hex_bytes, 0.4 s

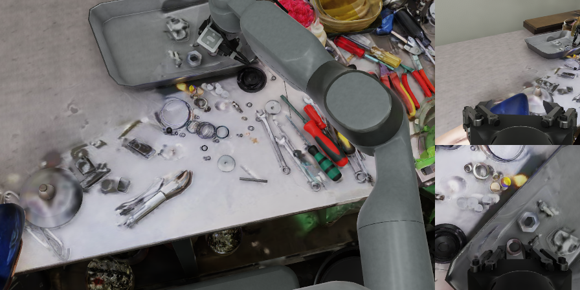R -9 1137 665, -12 96 24, -83 -24 51, 27. L -477 913 112, 13 56 82, 99 2 -17, 89. Camera 1166, 0 94 35, 100 0 0

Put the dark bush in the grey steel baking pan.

800800800800800800849800800800800800800000
